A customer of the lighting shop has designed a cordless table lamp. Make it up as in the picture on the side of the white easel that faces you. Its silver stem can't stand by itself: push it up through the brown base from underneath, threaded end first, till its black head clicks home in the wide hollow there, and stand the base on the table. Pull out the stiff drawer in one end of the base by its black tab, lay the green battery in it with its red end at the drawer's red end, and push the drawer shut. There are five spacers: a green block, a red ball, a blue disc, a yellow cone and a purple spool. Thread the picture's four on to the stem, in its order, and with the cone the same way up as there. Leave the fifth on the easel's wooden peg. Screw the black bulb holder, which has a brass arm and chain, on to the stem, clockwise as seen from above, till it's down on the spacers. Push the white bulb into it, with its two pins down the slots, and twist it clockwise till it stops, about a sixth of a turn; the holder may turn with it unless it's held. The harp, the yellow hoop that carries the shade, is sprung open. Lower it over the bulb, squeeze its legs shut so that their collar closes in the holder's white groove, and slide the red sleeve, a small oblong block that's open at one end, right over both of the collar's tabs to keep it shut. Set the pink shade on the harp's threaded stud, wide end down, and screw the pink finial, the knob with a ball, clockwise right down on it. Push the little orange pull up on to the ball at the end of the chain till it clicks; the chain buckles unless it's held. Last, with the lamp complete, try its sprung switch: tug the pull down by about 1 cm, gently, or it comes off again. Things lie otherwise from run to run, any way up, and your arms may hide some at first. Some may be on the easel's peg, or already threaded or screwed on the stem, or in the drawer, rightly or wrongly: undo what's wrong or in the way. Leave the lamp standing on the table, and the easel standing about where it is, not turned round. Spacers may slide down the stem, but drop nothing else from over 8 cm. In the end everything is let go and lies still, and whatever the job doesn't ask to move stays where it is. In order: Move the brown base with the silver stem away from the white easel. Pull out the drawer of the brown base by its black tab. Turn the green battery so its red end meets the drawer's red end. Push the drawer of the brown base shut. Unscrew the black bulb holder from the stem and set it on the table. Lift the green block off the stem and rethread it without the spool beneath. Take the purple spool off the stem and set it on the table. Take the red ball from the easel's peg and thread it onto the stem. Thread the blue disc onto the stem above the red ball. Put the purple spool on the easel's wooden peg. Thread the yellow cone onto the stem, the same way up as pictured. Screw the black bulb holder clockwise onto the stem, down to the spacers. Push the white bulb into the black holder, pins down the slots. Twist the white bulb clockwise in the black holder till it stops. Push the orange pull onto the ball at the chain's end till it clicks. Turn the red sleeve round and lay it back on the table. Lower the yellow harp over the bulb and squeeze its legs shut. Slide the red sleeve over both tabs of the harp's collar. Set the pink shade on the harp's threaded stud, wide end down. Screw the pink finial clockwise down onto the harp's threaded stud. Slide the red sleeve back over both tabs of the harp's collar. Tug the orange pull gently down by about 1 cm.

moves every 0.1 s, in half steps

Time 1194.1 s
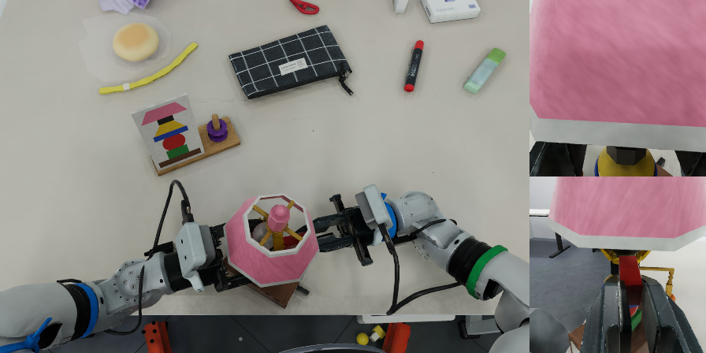C564 R512639291404490473473497596014e578627268 L505633291596492528528499404055e438608260

R496498500 L500500500500500500517
hold
hold
hold
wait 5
